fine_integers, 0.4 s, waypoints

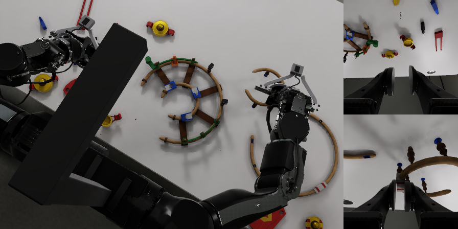R 463 -217 77, 47 7 -88, -16 99 -1, 14. L 265 276 200, 57 -3 -82, 5 100 0, 26. Camera 38 -107 1193, 18 11 -98, 53 -85 0
46258,-21727,7742,-2114,26379,407,1374,26509,27599,20005,670,25309,-183,2558

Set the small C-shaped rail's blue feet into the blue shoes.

43715,-16216,14105,-5570,25849,1495,0,26483,27579,20023,667,25326,-194,2614
